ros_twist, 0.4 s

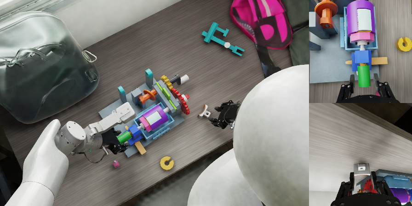R 254 -153 57, 45 24 -86, -48 88 0, 35. L 337 147 75, -4 -50 -87, -100 -5 7, 40. Camera 52 198 1220, 27 -16 -95, -51 -86 0

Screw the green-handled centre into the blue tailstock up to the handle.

right_twist: {linear: {x: 0.000, y: 0.000, z: 0.000}, angular: {x: 0.00, y: 0.00, z: 0.00}}
right_gripper: {position: 0.035}
left_twist: {linear: {x: 0.002, y: 0.000, z: 0.001}, angular: {x: 0.00, y: 0.00, z: 0.00}}
left_gripper: {position: 0.035}
